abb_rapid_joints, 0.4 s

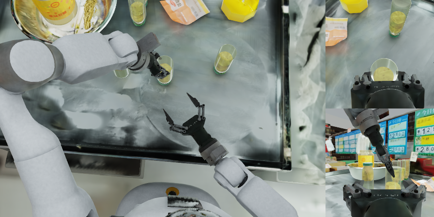R joints -72 54 -19 105 18 16 9, 412 30 147, 77 64 0, 64 -77 0, 95. L joints 131 66 -54 -93 -109 12 12, 539 77 139, 25 -40 -88, -85 -53 0, 62. Camera 93 45 1263, 25 2 -97, 9 -100 0
T_ROB_R: MoveAbsJ [-72.3,54.4,-18.8,104.8,17.5,15.5,8.9], vmax, fine, tool0;
T_ROB_R: g_MoveTo 95.0;
T_ROB_L: MoveAbsJ [131.0,66.2,-54.0,-93.0,-109.0,11.8,12.1], vmax, fine, tool0;
T_ROB_L: g_MoveTo 61.7;

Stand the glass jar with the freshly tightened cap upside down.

T_ROB_R: MoveAbsJ [-72.1,55.2,-19.1,104.6,17.2,15.0,9.0], vmax, fine, tool0;
T_ROB_R: g_MoveTo 94.5;
T_ROB_L: MoveAbsJ [131.2,66.2,-53.9,-93.0,-108.4,11.6,12.3], vmax, fine, tool0;
T_ROB_L: g_MoveTo 95.4;
